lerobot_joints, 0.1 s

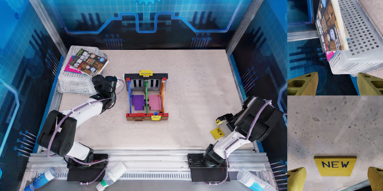R joints -43 100 52 -62 -8 20, 157 -415 26, -16 34 -93, -90 -43 -1, 72. L joints -24 85 43 6 -49 61, 387 266 171, 79 48 -39, -33 -19 -92, 46. Camera -151 12 970, 49 1 -87, 0 -100 -1
{"right_j1.pos": -42.8, "right_j2.pos": 100.3, "right_j3.pos": 51.9, "right_j4.pos": -61.9, "right_j5.pos": -8.5, "right_j6.pos": 19.9, "right_grip.pos": 77, "left_j1.pos": -23.8, "left_j2.pos": 85.3, "left_j3.pos": 43.5, "left_j4.pos": 5.9, "left_j5.pos": -49.5, "left_j6.pos": 60.9, "left_grip.pos": 49}

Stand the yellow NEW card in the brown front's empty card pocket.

{"right_j1.pos": -41.4, "right_j2.pos": 100.7, "right_j3.pos": 49.1, "right_j4.pos": -58.7, "right_j5.pos": -8.5, "right_j6.pos": 21.4, "right_grip.pos": 77, "left_j1.pos": -23.8, "left_j2.pos": 85.3, "left_j3.pos": 43.5, "left_j4.pos": 5.9, "left_j5.pos": -49.5, "left_j6.pos": 60.9, "left_grip.pos": 48}
